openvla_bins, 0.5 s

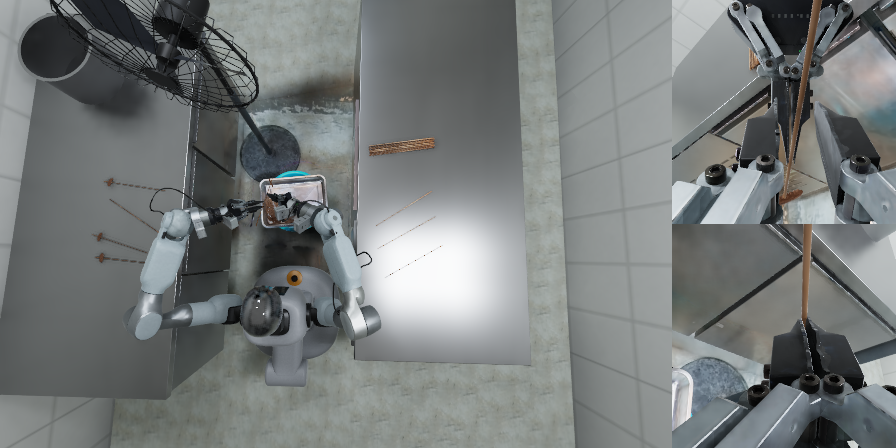R -269 -116 1192, -82 -38 44, 2 -77 -64, 2. L -285 -75 1142, 91 -26 33, -1 77 64, 18. Camera 2109, 0 -11 -99

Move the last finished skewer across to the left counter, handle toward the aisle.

128 128 128 128 128 128 0 134 126 130 126 128 128 26
